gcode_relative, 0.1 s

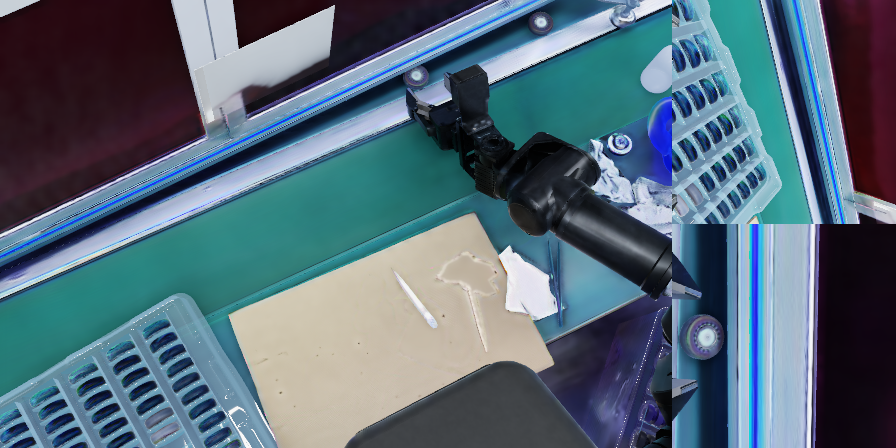R 575 -311 23, 89 -3 -45, -3 -100 0, 61. L 248 432 175, 74 -31 -59, -38 -93 1, 107. Camera 162 58 1068, 25 -12 -96, -43 -90 0

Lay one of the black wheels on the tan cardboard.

T1 G91 G1 X0.5 Y0.2 Z0.0 A0.0 B0.0 C0.0 S62.5
